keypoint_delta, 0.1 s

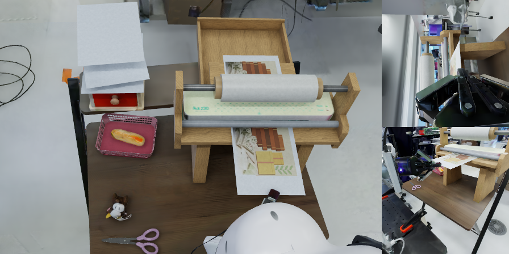R 231 859 379, 48 7 87, -3 100 -7, 2. Camera 1093, 5 84 54, 100 -6 0

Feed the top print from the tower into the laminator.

R499500515497504501499495501
